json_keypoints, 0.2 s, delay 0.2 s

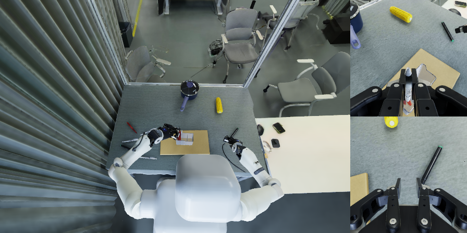R 449 -326 92, 67 2 -75, -18 -97 -19, 33. L 439 56 253, 48 -64 -60, -76 -64 7, 10. Camera 2 47 1259, 47 3 -88, 3 -100 -2
{"right": {"points": [369.1, -328.7, 181.5, 453.7, -300.5, 96.9, 444.2, -351.6, 86.9]}, "left": {"points": [381.8, 132.5, 325.6, 427.8, 46.3, 254.4, 450.7, 65.6, 252.2]}}

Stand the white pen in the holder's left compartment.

{"right": {"points": [419.3, -351.3, 170.9, 492.4, -339.5, 72.6, 470.4, -388.7, 65.4]}, "left": {"points": [379.5, 133.5, 270.3, 428.9, 50.5, 198.4, 444.2, 63.4, 196.8]}}
